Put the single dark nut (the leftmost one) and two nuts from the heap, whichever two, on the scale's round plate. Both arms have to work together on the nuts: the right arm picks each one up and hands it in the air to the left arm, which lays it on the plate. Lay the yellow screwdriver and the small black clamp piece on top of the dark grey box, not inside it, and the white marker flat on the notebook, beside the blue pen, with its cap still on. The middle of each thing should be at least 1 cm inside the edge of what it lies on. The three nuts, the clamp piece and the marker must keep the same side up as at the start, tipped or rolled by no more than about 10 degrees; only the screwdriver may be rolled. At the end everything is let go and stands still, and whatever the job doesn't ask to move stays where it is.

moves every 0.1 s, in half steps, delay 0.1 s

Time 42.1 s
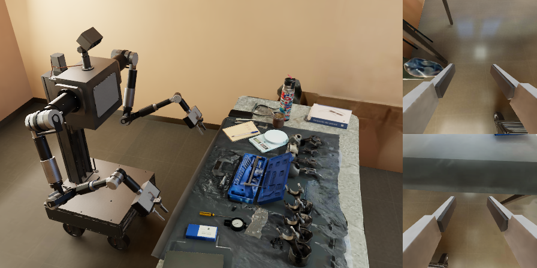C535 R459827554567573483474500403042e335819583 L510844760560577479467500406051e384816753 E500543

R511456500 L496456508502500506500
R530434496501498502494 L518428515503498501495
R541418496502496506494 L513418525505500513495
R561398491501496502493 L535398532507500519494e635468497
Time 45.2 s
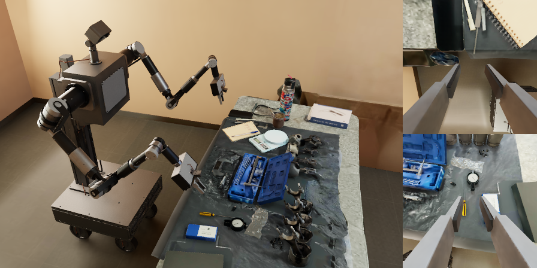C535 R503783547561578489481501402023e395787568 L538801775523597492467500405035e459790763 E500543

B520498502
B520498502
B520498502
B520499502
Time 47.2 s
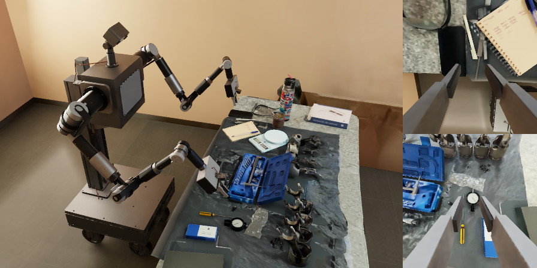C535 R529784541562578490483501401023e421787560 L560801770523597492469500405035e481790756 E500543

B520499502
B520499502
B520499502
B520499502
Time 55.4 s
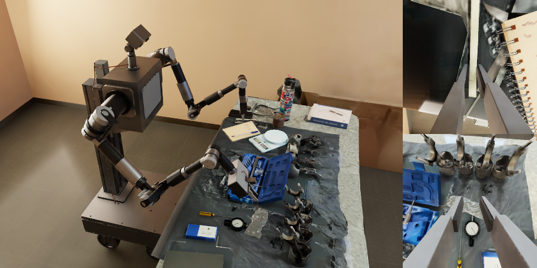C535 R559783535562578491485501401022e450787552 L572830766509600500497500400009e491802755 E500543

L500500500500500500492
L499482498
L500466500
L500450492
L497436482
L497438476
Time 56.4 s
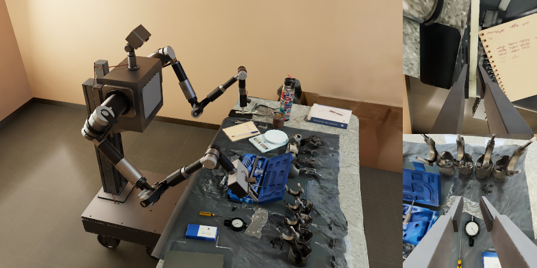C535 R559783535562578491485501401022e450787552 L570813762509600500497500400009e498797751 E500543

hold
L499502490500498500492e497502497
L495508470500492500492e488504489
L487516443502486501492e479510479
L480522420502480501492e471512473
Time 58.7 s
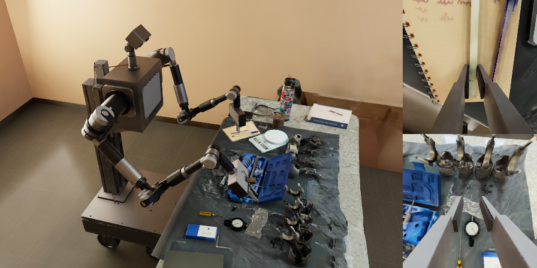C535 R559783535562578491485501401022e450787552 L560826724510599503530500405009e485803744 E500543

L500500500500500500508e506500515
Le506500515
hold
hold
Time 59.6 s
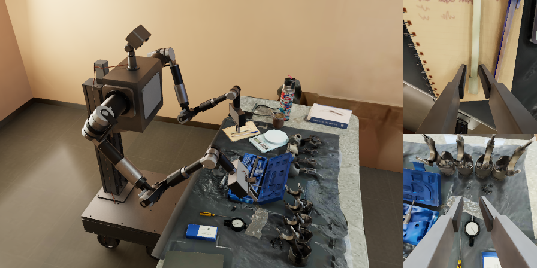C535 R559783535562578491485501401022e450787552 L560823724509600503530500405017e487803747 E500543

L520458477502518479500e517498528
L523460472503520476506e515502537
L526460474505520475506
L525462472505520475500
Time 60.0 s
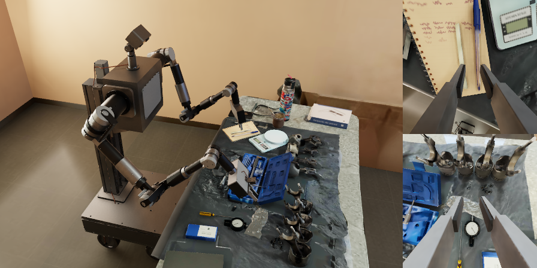C535 R559783535562578491485501401022e450787552 L565814718526597502517498401023e490802750 E500543

L524462470505520475500
L521466473504518478500
L517470478503514480500
L507484489503508491500
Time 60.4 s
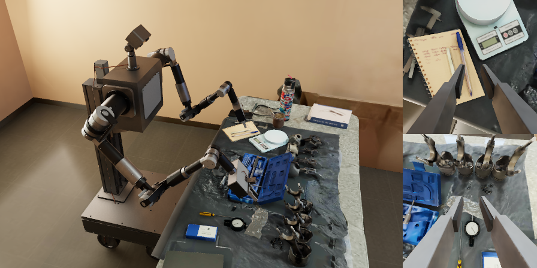C535 R559783535562578491485501401022e450787552 L569806713542591500504499400023e492802752 E500543

L501496498
hold
hold
hold
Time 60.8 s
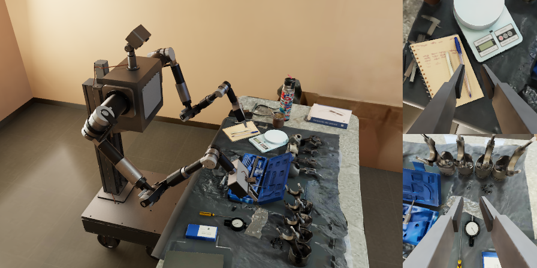C535 R559783535562578491485501401022e450787552 L569806712543590501502500400023e492802753 E500543

L502500499499500498500e499500502
L512500497498500494500e498502507
L522500496497502490500e500502515
L533500492498504486500e501504523
L540500488497506482500e500504529
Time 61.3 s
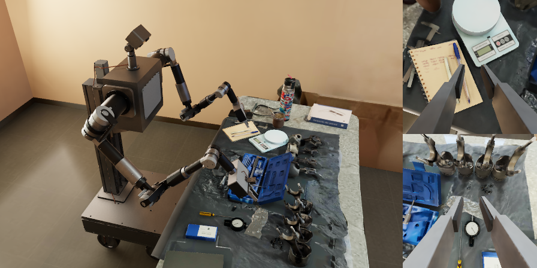C535 R559783535562578491485501401022e450787552 L573806711548588499501498400023e492803755 E500543

L545498484496508480500e498504536
L549498483497510476500e497504540
L552494478496514472500e495506547
L549494475496516472500e495504552
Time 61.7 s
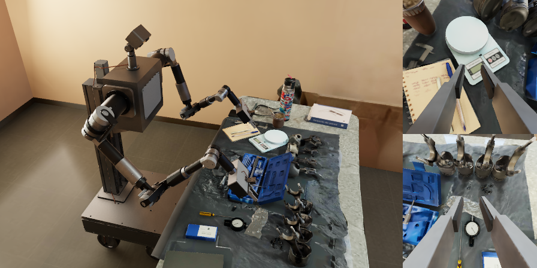C535 R559783535562578491485501401022e450787552 L585804706564576491492495400023e492804764 E500543

L548492471496518472500e497502553
L542490465493520471500e496500557
L532490459493522471500e493500561
L520492456493524471500e493498561
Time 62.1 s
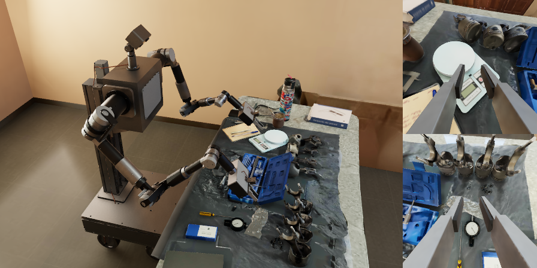C535 R559783535562578491485501401022e450787552 L594801698577560476476493403023e491804776 E500543

L510492451494528473500e494496562
L498494451495530475500e494492562
L487494450493532475500e491492561
L474500449493532477500e491490561
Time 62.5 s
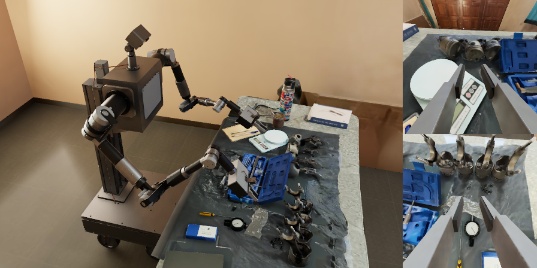C535 R559783535562578491485501401022e450787552 L595799688580543458456494410023e490803787 E500543

L462504451492532481500e492488559
L453506454493534483500e493486554
L446508460494532485500e493484552
L441512463494530487500e493484548
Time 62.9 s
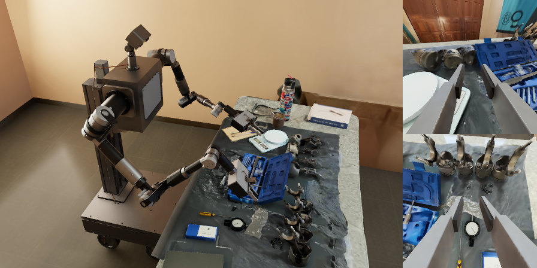C535 R559783535562578491485501401022e450787552 L587798677572529437435497424023e488801798 E500543

L438512468493530490500e494484543
L438512475494528493500e495484539
L442512482496524495500e495486533
L448512486496520495500e496488528
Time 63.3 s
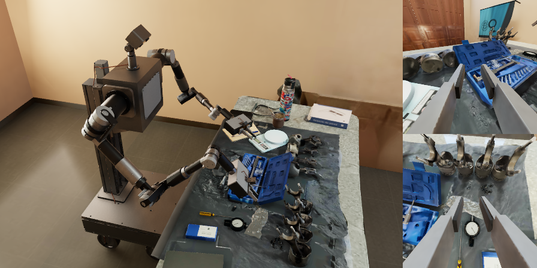C535 R559783535562578491485501401022e450787552 L572800670558519420419499441023e487797807 E500543

L457510490497516497500e496490522
L467508493498512499500e498492515
L480504496498508499500e499494511
L491502498e499498504
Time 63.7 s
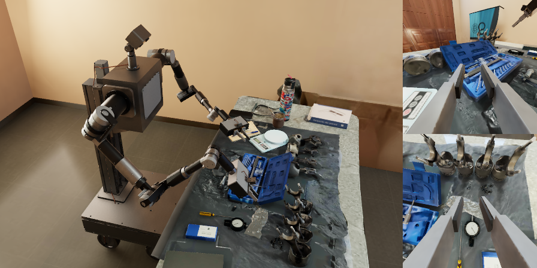C535 R559783535562578491485501401022e450787552 L566802668550516415414500449023e486796811 E500543

hold
hold
hold
hold
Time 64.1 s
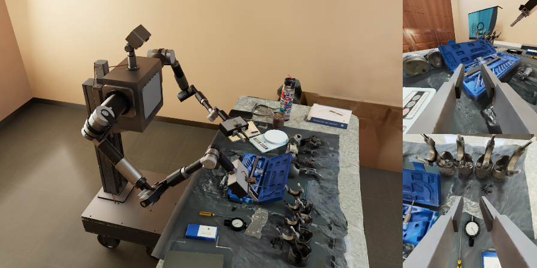C535 R559783535562578491485501401022e450787552 L565802668550517415414500449023e486796811 E500543

R508506500e501496498
R532526503499498498500e501498498
R560552505499496496500e497500497
R575576507498494494500e496502495
R580596503500496492500e493504496
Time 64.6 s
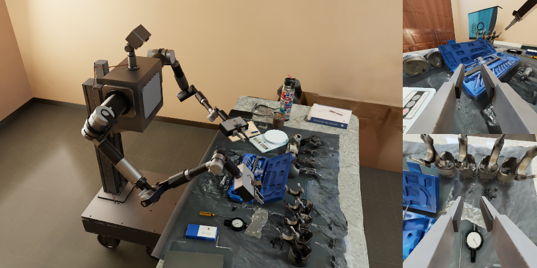C535 R571793537565576492488500401022e450788552 L565802668550517415414500449023e486796811 E500543

R575610499500498494500e493504496
R562612496498500494500e494504493
R547602490498502494500e492504494
R530584489499502496500e494502495
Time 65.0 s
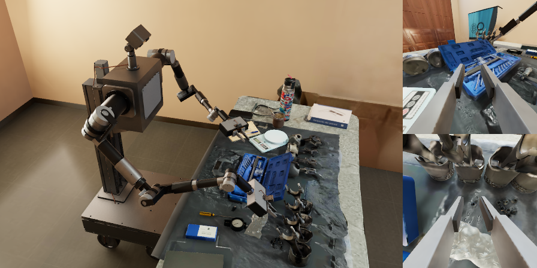C535 R585815536570571492488500401022e448788551 L565802668550517415414500449023e486796811 E500543

R514552492e497502497
R505520494e498500499
hold
hold
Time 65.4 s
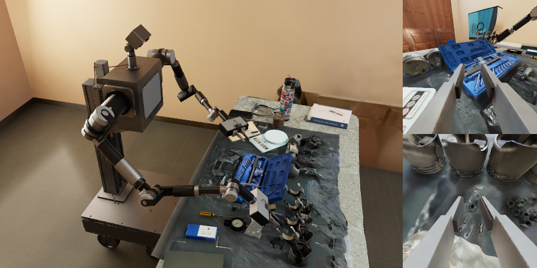C535 R587822534570571491488500401022e448789550 L565802668550517415414500449023e486796811 E500543

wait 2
R500504500
R500508500
R502508499501500498500
R501508498
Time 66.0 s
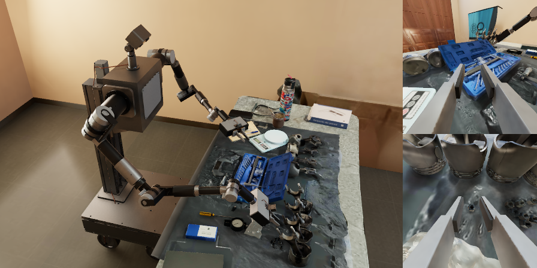C535 R587823534571570492488500401022e448789550 L565802668550517415414500449023e486796811 E500543

R499510498
R499510498
R500510500
R500510500
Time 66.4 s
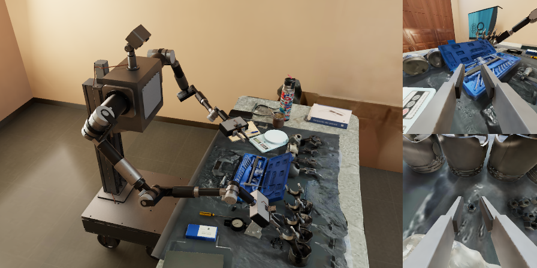C535 R587825534571570492488501401022e447789550 L565802668550517415414500449023e486796811 E500543

R500510500
R500508500
R500508500
R500508500
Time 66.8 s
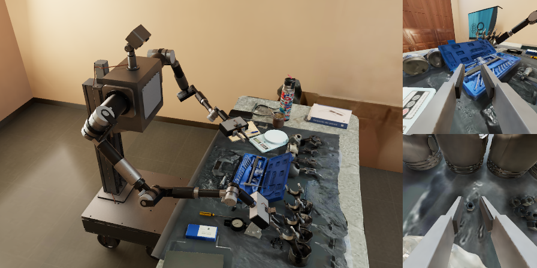C535 R587826533571570491487501401022e447790551 L565802668550517415414500449023e486796811 E500543

R498508501
R498508501
R498510501
R498508501
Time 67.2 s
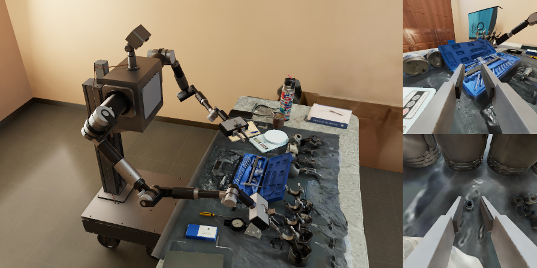C535 R587828533571570491487501401022e447790551 L565802668550517415414500449023e486796811 E500543

R498506501
R500500500
R500500500
hold
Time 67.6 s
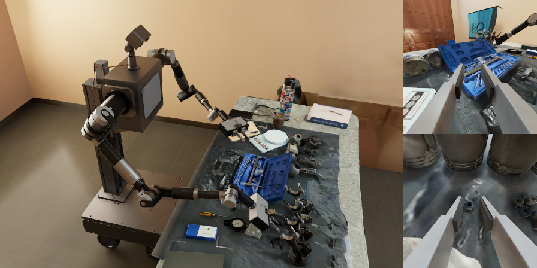C535 R587828533571570492488501401022e446790551 L565802668550517415414500449023e486796811 E500543

R498500501
R498498501
hold
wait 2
R498500501500500500485
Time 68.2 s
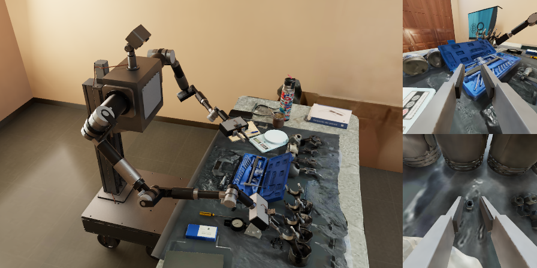C535 R587828533571570492488501401022e446790551 L565802668550517415414500449023e486796811 E500543

R498500501500500500485
hold
hold
hold
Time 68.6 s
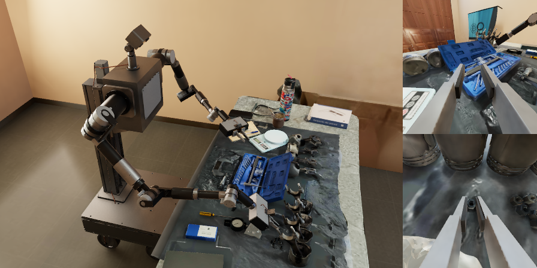C535 R587828533571570491488500401011e446790550 L565802668550517415414500449023e486796811 E500543

R492472500500500500505
R484448503
R457432502499500504500
R430424502500502508500
R423418494500502508500
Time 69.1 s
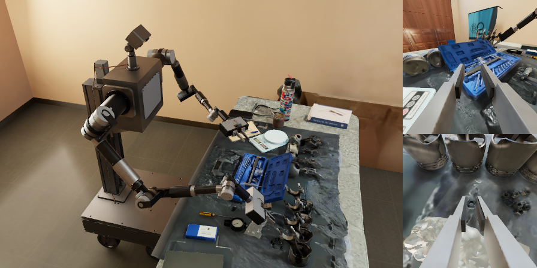C535 R577816535568573492487501401011e444791547 L565802668550517415414500449023e486796811 E500543

R425418485500500508500
R434426480500500508500
R440432480500502506500
R469460488
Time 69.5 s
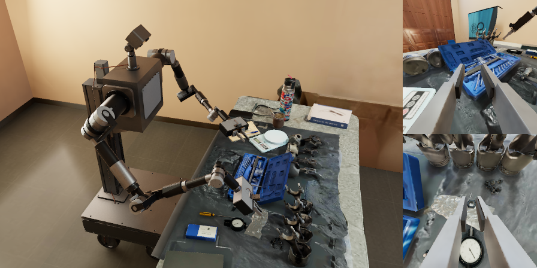C535 R562802532562578492487501401011e440791542 L565802668550517415414500449023e486796811 E500543

R494486495
hold
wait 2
R515502537502494499500e510498512
R546508641508480498500e532500543
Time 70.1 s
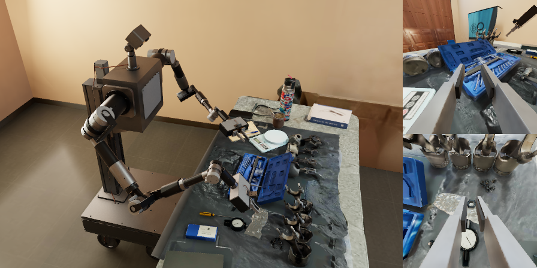C535 R562800533562578493487501401011e443790545 L565802668550517415414500449023e487796811 E500543

R575508770513462496500e556496583
R575500874517448493500e573490616
R537494741511468495500e545492574
R512486760510466497500e544486583
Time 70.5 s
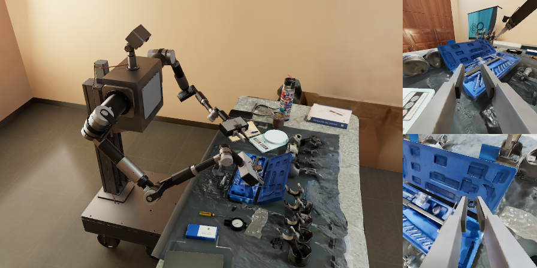C535 R575800592564575518516511402011e452788560 L565802669550517415414500449023e487796811 E500543

R492476861513452494500e556474619
R485480755507464496500e536482585
R467480710505470496500e528478573
R451480736505468496500e528474581
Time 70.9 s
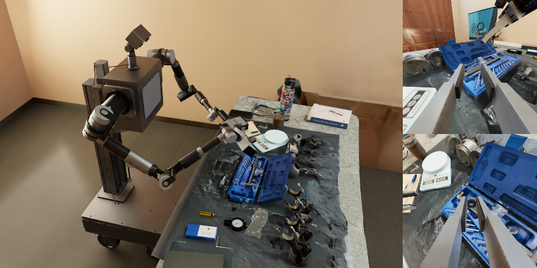C535 R573798641559572537538516409011e459785576 L565802668550517415414500449023e486796812 E500543

R450482690503472497500e520480567
R478488573501490498500e508490527
R495498512
hold
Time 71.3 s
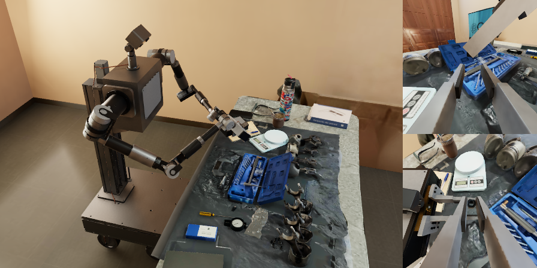C535 R566795671554570547551517415011e462782586 L565802668550517415414500449023e486796812 E500543

hold
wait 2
R500506500
R500514500
R500516500
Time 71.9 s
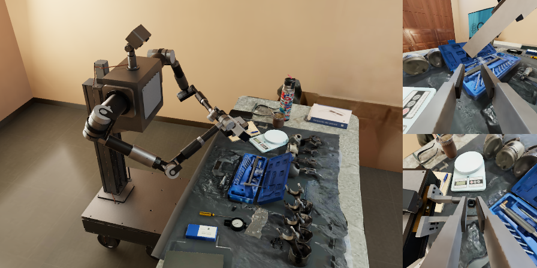C535 R566796671555569547550517415011e462783586 L565802668550517415414500449023e486796811 E500543

R500510500
R499508498
R499508498501498502500
R500510500
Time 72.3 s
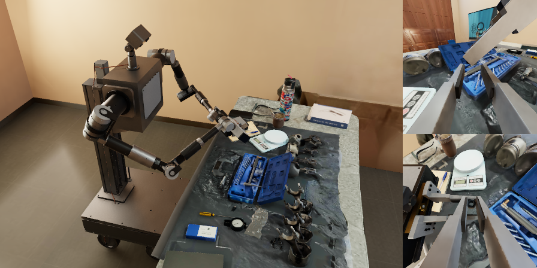C535 R566798670554570547551517416011e461784585 L565802668550517415414500449023e486796811 E500543

R500510500
R500508500
R500504500
hold
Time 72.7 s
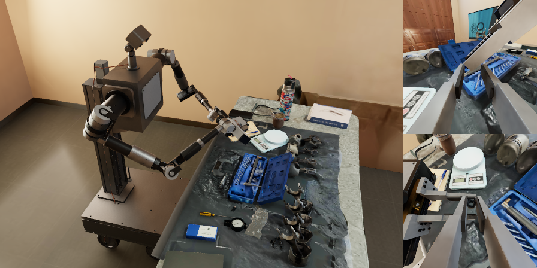C535 R566800670554570547551517416011e461784585 L565802668550517415414500449023e486796811 E500543

hold
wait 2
L500500500500500500485
L501500502500500500485
L500500500500500500495
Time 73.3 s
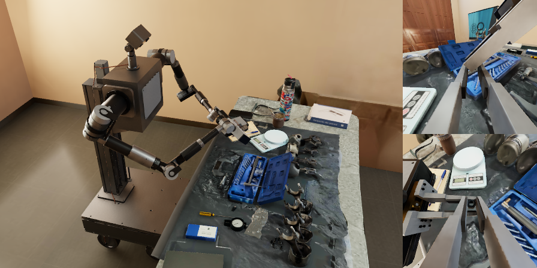C535 R566800670554570547551518416011e461784585 L565802668550517415414500449014e486796812 E500543

L500500500501500502495
L500498500501500502495
hold
hold
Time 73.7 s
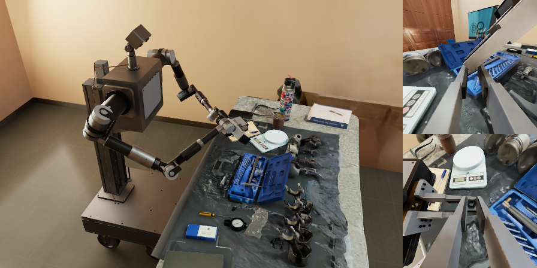C535 R566800670554570547551518416011e461784585 L565803668550517415414500449013e486795812 E500543

hold
hold
R500500500500500500514
R500500500500500500511
hold
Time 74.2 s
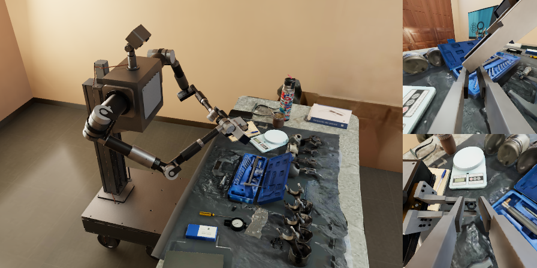C535 R566800670554570547551517416023e461784585 L565803668550517415414499449010e487795812 E500543

hold
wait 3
R501486498
R501474496
R505462494
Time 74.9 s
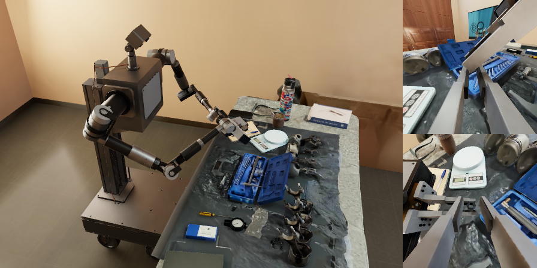C535 R566798670554570547551517416022e462783585 L565803668550517415414499449010e487795812 E500543

R505456494
R503472497
R502490499
hold
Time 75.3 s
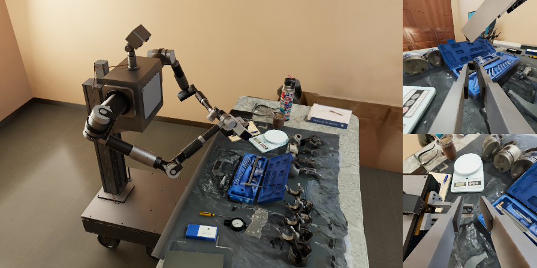C535 R567793669554570547551517416022e463781584 L565803668550517415414499449010e487795812 E500543

hold
R511502466498506501500e497502488
R535510373496520501500e487514458
R556522252495538504500e469528417
R550534147491552505500e452534387
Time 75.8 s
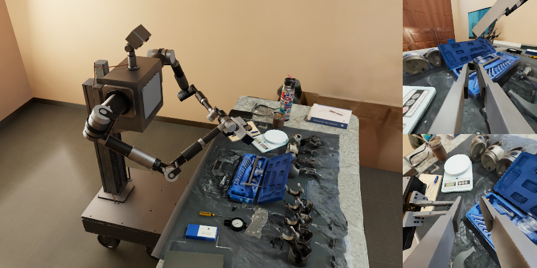C535 R571793651558571540542516411022e462783579 L565803668550517415414499449010e487795812 E500543

R524522270493534504500e468522426
R495520245491538505500e460518422
R466518136485554507500e436522392
R471514241489538505500e454514422
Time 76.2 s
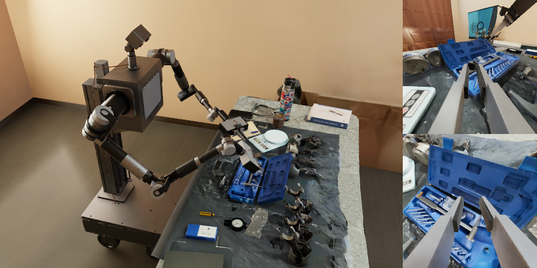C535 R575799589564575515511510401022e453788561 L565803668550517415414499449010e487795812 E500543

R452504281488534503500e455508434
R428498248487540504500e445508427
R437496295490532503500e455504440
R472496421496512501500e482500476
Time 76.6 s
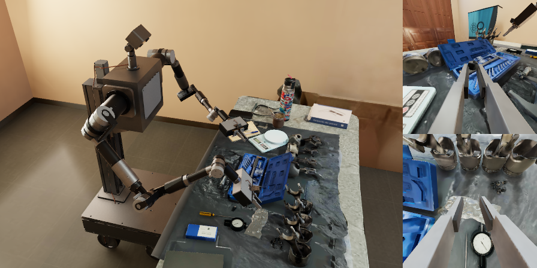C535 R562800532562578488480501402022e443790545 L565803668549517415414499450010e487795812 E500543

R494500487
hold
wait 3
L540510515502490499500e500504492
L635530560506466500500e503512474
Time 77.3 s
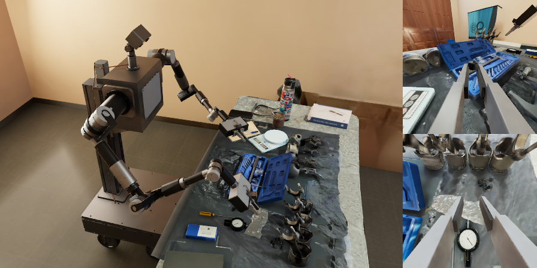C535 R561800530562578487479500402022e441790542 L568804669551518416415499448010e487796810 E500543

L726546620509442502500e507516454
L755546668506428505500e512518444
L715544674502432506500e511514447
L631528624499456504500e507510462
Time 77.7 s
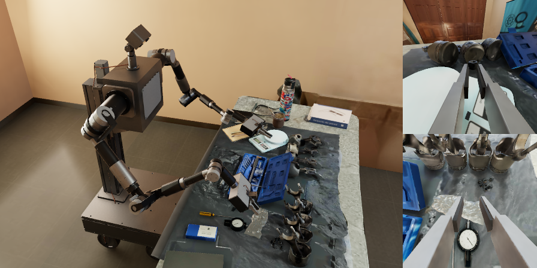C535 R561800530562578487479500402022e441790542 L615814700583524450448501414010e489799802 E500543

L548510550499482502500e503504482
L509500508
hold
hold
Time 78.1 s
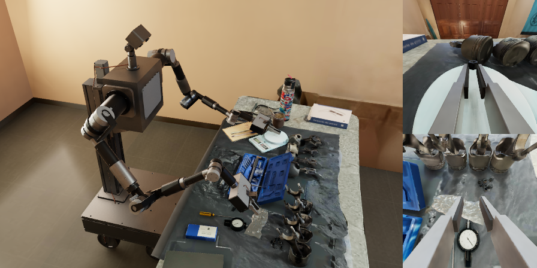C535 R561800530562578487479500402022e441790542 L621816707587525456455500411010e489800799 E500543

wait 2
L502508499
L502516499
L500518500
L500514500
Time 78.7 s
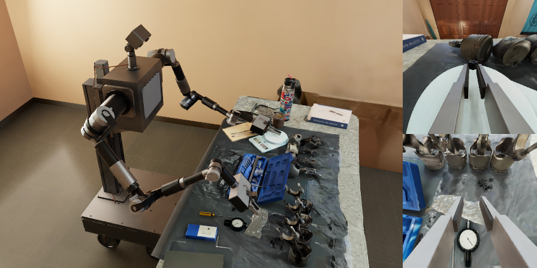C535 R561800530562578487479500402022e441790542 L622818706587524456455500411010e489801797 E500543

L500512500
L500508500
L500504500500500500515
L500500500500500500515
